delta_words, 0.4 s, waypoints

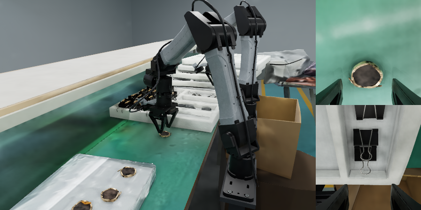R 290 293 1239, 13 99 -2, 35 -2 94, 49. L 21 378 858, 0 100 0, 55 0 83, 58. Camera 411, 0 32 95, 100 1 0

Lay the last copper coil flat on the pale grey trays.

R right 0 close 1 L right 1 down 23 near 2 tipaway 0 close 1
